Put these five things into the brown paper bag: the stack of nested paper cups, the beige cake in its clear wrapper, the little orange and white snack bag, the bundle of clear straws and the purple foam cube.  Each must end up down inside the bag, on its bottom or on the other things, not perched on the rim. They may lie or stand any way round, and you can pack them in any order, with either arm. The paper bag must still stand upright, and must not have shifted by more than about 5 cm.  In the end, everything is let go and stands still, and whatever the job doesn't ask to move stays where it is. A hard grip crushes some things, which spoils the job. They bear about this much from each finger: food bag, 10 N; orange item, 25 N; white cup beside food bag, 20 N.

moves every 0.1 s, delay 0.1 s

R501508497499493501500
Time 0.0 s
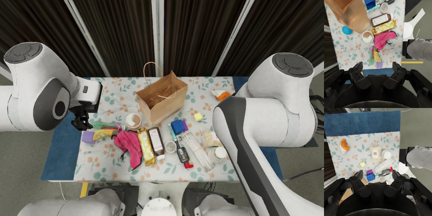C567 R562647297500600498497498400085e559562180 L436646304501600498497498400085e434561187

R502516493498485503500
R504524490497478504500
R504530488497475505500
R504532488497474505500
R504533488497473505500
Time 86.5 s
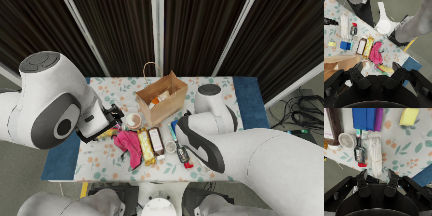C567 R546694287511594469587506549061e556553220 L455642288508599489419499441085e420566179

R502514489500498494500
R501513492500498494500
R501511495500499495500
R500509496500499495500
R500508497500499495500
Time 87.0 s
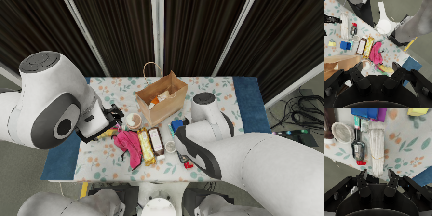C567 R547698281515593468586504552061e555553221 L455642288508599489419499441085e420566179

R500508498500499495500
R500508498500499495500
R500507500500499496500
R500505501501499496500
R500503503501500497500
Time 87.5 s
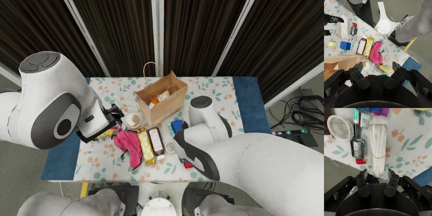C567 R547700279518593467585503553061e555553222 L455642288508599489419499441085e420566179

R500502504501500497500
R500501505501500497500
R500501505501500497500
R499501504
R499501504
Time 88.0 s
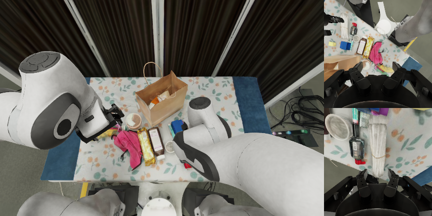C567 R547701279520593468585501553061e555553223 L455642288508599489419499441085e420566179

R500500504
R500500503
R501500502
hold
hold
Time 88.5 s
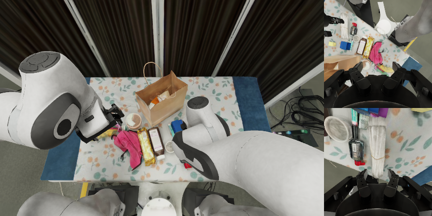C567 R547701280520593468585500553061e555553224 L455642288508599489419499441085e420566179

hold
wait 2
R501513499
R501524499
R501532499
R501531497
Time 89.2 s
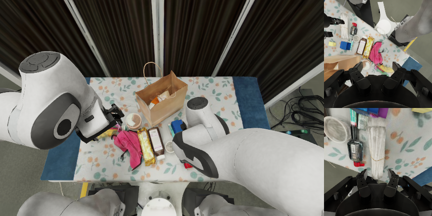C567 R547704281521593469584499554061e555554227 L455642288508599489419499441085e420566179

R501529497
R502524499
R502520501
R502516502
R501514502
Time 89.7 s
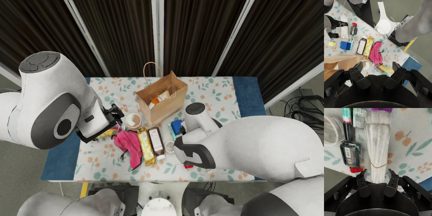C567 R547713279521592468584500554061e554556238 L455642288508599489419499441085e420566179

R501512503
R501512503
R501512503
R501511502
R501508502
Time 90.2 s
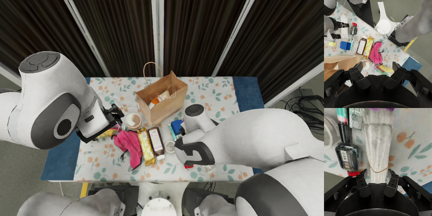C567 R547717279521592468584500554061e554558243 L455642288508599489419499441085e420566179

R502505502
R502503502
R502502503
R501501502
R501501502
R501501502501500500478
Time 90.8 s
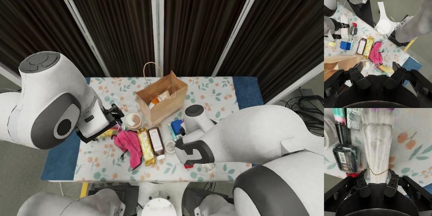C567 R547718280521592468584500554061e554558245 L455642288508599489419499441085e420566179

R500501501501500500478
R499501500500500500482
R499501499500500500492
hold
hold
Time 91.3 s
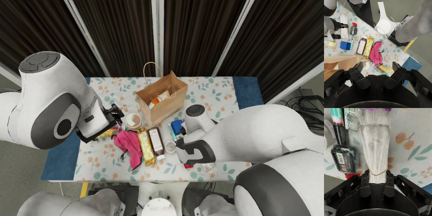C567 R548718280520593468585500553040e554558245 L455642288508599489419499441085e420566179

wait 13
R502492498500501500500
R506484498500502500500
R510483498500509500500
R514483498499516500500
R517485497499522500500
R518488497499526500500
R518490497499528500500
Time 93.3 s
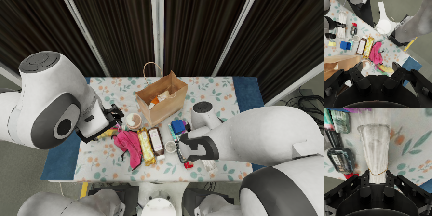C567 R552716281514593466593499537040e556558243 L455642288508599489419499441085e420566179

R517491497499528500500
R516491498499528501500
R515491499499528501500
R514491499499528501500
R512492500499526501500
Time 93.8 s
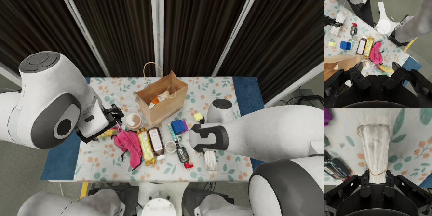C567 R559716282502593463600499502040e560557243 L455642288508599489419499441085e420566179

R507492499499519501500
R503495499499513501500
R499498499498509501500
R498501499498507501500
R497502499499506502500
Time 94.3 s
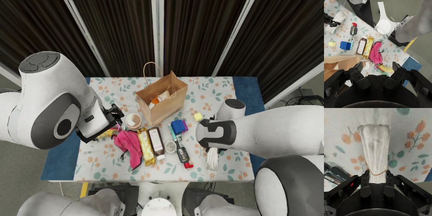C567 R562716282496593464599498485040e561558244 L455642288508599489419499441085e420566179

R497505499499504502500
R498506500499503502500
R498506501
R498504502
R497502502
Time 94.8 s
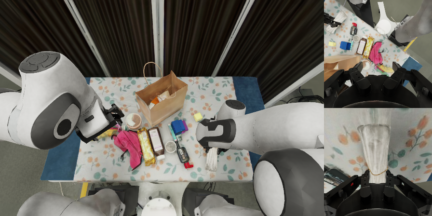C567 R562718281495593462598499483040e562558246 L455642288508599489419499441085e420566179

R497500502500502501528
R497499502500502501528
R498499501500501501525
R498499500500500501516
R498500500500499501507
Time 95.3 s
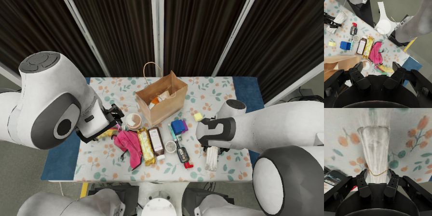C567 R562718282493593463598499480068e562559246 L455642288508599489419499441085e420566179

hold
hold
hold
hold
hold
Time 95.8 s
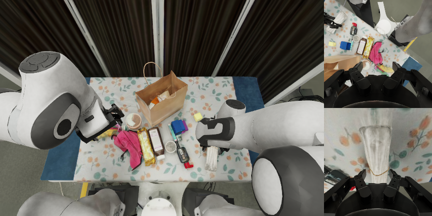C567 R562718282493593463598500481068e562559247 L455642288508599489419499441085e420566179

hold
hold
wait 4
R502499510492499501500
R504499521484499503500
R506500532477498504500
